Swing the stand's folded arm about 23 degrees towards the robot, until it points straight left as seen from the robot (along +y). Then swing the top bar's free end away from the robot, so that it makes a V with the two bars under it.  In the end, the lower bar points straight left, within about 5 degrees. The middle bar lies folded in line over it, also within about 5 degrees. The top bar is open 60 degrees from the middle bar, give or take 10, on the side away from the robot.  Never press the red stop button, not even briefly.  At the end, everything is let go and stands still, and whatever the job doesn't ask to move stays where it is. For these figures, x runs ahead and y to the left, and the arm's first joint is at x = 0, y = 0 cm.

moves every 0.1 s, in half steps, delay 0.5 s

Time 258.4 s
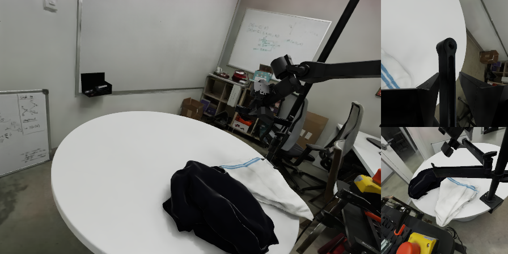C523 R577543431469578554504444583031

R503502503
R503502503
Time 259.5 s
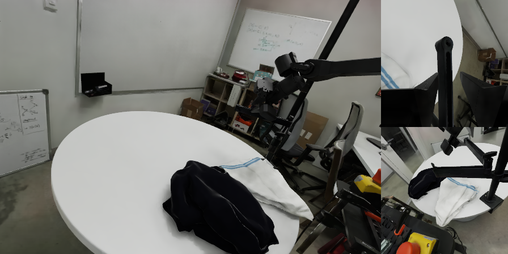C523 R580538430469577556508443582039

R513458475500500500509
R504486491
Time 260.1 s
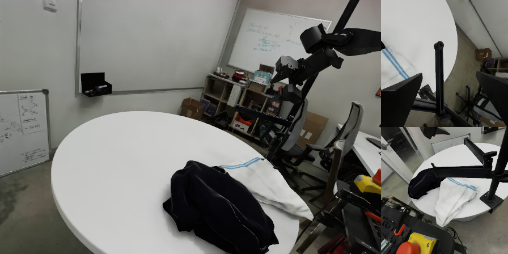C523 R585516419469576557508442581087

hold
hold
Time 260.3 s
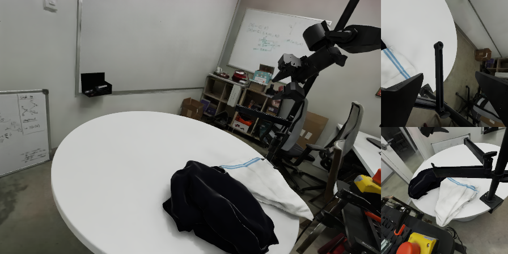C523 R585515418469576557508443581085

hold
hold
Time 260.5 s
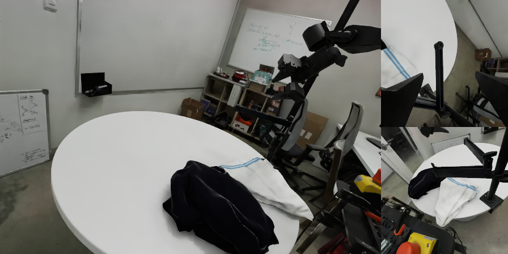C523 R586516418469576557508443581085

hold
hold
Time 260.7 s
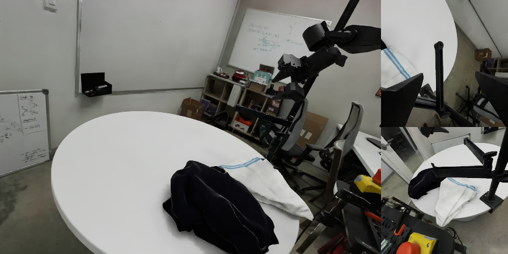C523 R586516418469576557508443581085

hold
hold
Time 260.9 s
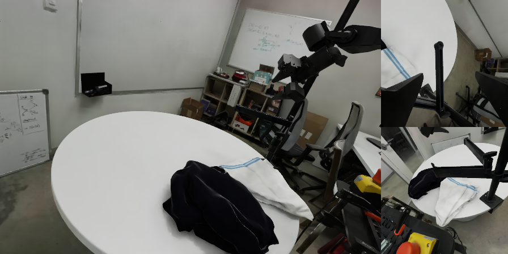C523 R586516418469576557508443581085

hold
hold
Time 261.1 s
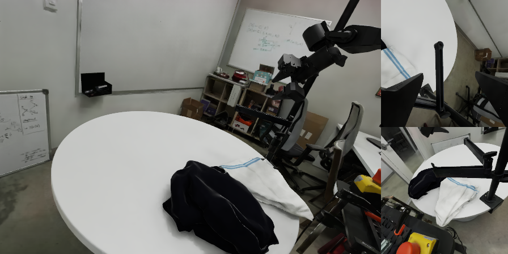C523 R586516418469576557508443581085

done
